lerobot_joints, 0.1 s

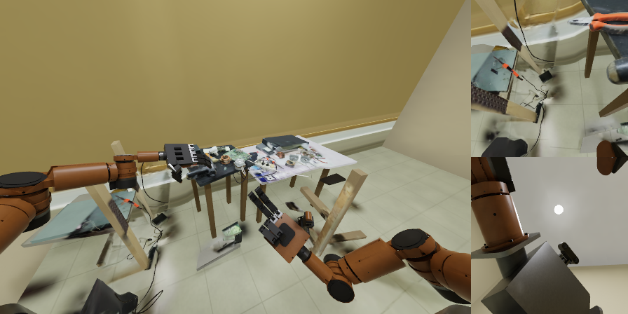R joints 129 -69 -15 68 -92 -82 122, 422 -176 229, -36 0 93, -15 -99 -5, 150, tips -94 -45 167, -184 -206 116, -160 -231 112, -37 -90 42, -19 -109 35. L joints 16 44 3 -61 -20 -21 -36, 782 277 119, 17 25 -95, 89 -45 5, 151, tips -95 46 167, -183 207 115, -160 232 111, -36 90 44, -18 109 35. Torso joints 417. Base. Camera 91 -1 657, 85 0 -53, 0 -100 0
{"right_j1.pos": 129.5, "right_j2.pos": -69.1, "right_j3.pos": -15.0, "right_j4.pos": 67.6, "right_j5.pos": -92.2, "right_j6.pos": -81.6, "right_j7.pos": 121.6, "right_grip.pos": 100, "right_thumb_x.pos": -93.6, "right_thumb_y.pos": -45.2, "right_thumb_z.pos": 167.2, "right_index_x.pos": -183.6, "right_index_y.pos": -206.4, "right_index_z.pos": 115.6, "right_middle_x.pos": -160.2, "right_middle_y.pos": -230.8, "right_middle_z.pos": 111.9, "right_ring_x.pos": -37.3, "right_ring_y.pos": -90.3, "right_ring_z.pos": 42.3, "right_little_x.pos": -18.9, "right_little_y.pos": -109.0, "right_little_z.pos": 35.2, "left_j1.pos": 15.7, "left_j2.pos": 44.2, "left_j3.pos": 2.8, "left_j4.pos": -60.8, "left_j5.pos": -19.8, "left_j6.pos": -20.6, "left_j7.pos": -36.5, "left_grip.pos": 100, "left_thumb_x.pos": -94.9, "left_thumb_y.pos": 46.1, "left_thumb_z.pos": 167.0, "left_index_x.pos": -182.6, "left_index_y.pos": 207.1, "left_index_z.pos": 115.4, "left_middle_x.pos": -159.7, "left_middle_y.pos": 231.8, "left_middle_z.pos": 110.9, "left_ring_x.pos": -36.3, "left_ring_y.pos": 90.2, "left_ring_z.pos": 43.7, "left_little_x.pos": -18.3, "left_little_y.pos": 109.1, "left_little_z.pos": 35.4, "t1.pos": 417.1, "forward.pos": 0.0, "left.pos": 0.0, "turn_left.pos": 0.0}

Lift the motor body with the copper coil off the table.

{"right_j1.pos": 129.5, "right_j2.pos": -69.1, "right_j3.pos": -15.1, "right_j4.pos": 67.6, "right_j5.pos": -92.2, "right_j6.pos": -81.6, "right_j7.pos": 121.6, "right_grip.pos": 100, "right_thumb_x.pos": -94.0, "right_thumb_y.pos": -45.7, "right_thumb_z.pos": 167.1, "right_index_x.pos": -183.6, "right_index_y.pos": -206.4, "right_index_z.pos": 115.7, "right_middle_x.pos": -160.2, "right_middle_y.pos": -230.8, "right_middle_z.pos": 111.9, "right_ring_x.pos": -37.7, "right_ring_y.pos": -90.6, "right_ring_z.pos": 41.7, "right_little_x.pos": -18.9, "right_little_y.pos": -109.1, "right_little_z.pos": 35.1, "left_j1.pos": 15.7, "left_j2.pos": 44.2, "left_j3.pos": 2.8, "left_j4.pos": -60.8, "left_j5.pos": -19.8, "left_j6.pos": -20.6, "left_j7.pos": -36.5, "left_grip.pos": 100, "left_thumb_x.pos": -95.1, "left_thumb_y.pos": 45.9, "left_thumb_z.pos": 167.1, "left_index_x.pos": -182.8, "left_index_y.pos": 207.3, "left_index_z.pos": 115.4, "left_middle_x.pos": -159.3, "left_middle_y.pos": 231.5, "left_middle_z.pos": 111.5, "left_ring_x.pos": -36.3, "left_ring_y.pos": 90.2, "left_ring_z.pos": 43.7, "left_little_x.pos": -18.3, "left_little_y.pos": 109.1, "left_little_z.pos": 35.3, "t1.pos": 417.1, "forward.pos": 6.7, "left.pos": 4.7, "turn_left.pos": -1.1}
